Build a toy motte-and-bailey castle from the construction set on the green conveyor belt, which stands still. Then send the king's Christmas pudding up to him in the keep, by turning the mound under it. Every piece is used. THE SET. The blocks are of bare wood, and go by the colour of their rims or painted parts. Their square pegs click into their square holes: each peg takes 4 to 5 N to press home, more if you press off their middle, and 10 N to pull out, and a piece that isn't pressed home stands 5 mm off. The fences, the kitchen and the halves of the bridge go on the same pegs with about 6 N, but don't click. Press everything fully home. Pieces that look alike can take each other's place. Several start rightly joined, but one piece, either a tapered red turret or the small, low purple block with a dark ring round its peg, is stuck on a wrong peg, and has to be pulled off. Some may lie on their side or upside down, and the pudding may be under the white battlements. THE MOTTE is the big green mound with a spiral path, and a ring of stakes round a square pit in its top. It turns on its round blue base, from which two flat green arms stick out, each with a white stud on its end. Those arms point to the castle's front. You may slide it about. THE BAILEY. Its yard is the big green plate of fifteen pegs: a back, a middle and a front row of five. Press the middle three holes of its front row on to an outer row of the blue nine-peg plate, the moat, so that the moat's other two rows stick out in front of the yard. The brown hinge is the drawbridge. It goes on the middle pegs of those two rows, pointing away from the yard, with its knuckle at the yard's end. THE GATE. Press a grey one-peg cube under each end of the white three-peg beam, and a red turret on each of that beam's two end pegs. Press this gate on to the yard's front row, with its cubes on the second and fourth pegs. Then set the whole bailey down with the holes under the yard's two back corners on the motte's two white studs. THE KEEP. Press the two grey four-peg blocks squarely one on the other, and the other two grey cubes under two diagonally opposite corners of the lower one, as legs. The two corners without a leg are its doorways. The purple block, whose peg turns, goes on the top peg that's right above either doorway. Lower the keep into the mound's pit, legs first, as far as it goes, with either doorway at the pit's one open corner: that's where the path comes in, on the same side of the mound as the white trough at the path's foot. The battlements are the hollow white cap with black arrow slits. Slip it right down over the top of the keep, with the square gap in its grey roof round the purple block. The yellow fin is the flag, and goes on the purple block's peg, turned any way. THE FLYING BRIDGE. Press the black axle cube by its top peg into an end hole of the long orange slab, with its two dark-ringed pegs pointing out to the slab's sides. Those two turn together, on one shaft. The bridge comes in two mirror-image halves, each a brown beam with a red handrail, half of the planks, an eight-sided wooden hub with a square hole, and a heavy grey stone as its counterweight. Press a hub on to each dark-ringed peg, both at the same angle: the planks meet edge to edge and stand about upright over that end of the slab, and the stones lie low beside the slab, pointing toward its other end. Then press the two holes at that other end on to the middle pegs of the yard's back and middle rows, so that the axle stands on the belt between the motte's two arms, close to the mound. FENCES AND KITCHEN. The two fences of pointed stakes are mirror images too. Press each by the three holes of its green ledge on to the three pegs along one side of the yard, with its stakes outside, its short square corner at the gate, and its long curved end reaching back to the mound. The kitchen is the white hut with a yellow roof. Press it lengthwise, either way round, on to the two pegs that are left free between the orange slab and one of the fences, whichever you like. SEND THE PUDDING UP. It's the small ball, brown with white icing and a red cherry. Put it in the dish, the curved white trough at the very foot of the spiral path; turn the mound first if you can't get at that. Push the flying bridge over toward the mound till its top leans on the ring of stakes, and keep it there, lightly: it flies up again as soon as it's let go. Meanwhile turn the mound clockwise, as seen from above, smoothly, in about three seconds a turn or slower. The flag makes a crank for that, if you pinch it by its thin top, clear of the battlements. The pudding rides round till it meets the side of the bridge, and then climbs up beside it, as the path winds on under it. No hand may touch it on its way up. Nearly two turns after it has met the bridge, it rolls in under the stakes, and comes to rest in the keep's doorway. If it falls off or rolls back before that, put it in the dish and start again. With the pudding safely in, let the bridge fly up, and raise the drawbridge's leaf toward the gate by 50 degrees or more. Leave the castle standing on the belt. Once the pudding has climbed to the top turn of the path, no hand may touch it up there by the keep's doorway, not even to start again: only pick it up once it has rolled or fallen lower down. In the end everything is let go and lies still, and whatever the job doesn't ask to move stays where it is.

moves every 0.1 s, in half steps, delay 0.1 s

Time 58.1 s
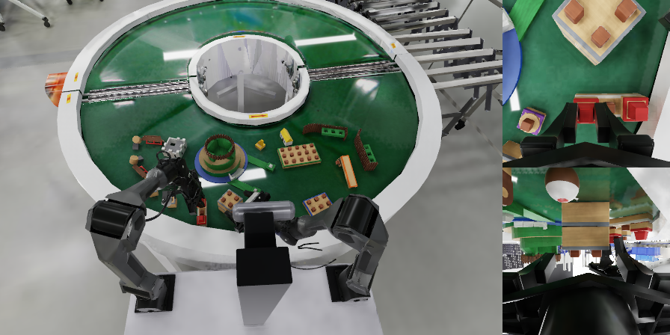C555 R487711362426535557439501421085 L456720361524597503509501400019

L474562458479508513490
L476554461479508511490
L478550461481508511490
L478550461481508511490
L478550461481508511490
L486534473488504507490
L493520486492502502490
L500508494498500500490
L508494504504498496490
L506496504
L504498502
L504498500
L504498500
L504498500
L504498500
L504498500
hold
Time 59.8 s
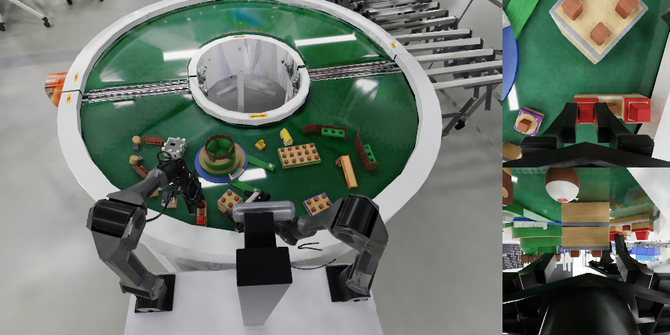C555 R487711362426535557439501421085 L456721361524597502510500400019

hold
hold
hold
L491516489494504498490
L481534479490506497490
L478544471486506501490
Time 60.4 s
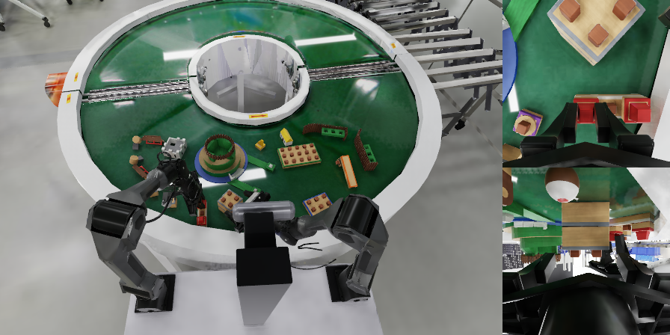C555 R487711362426535557439501421085 L456721360526597502508500400019

L472554462481508509490
L465566452475510515490
L459578442471512518490
L461574442471510516490
L461572446473510516490
L463568448475510517490
L463566450475510517490
L470552460481508513490
L478540471485504509490
L483532479490502505490
L491524487492500502490
L496512496496498500490
L502498504500498496490
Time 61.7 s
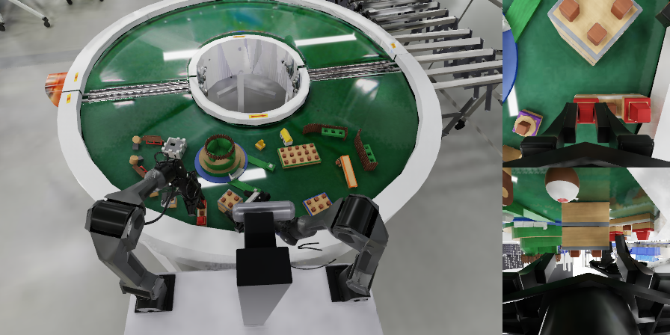C555 R487711362426535557439501421085 L456721360527596502508500400019

hold
hold
L498504502
L496504502
L496504500
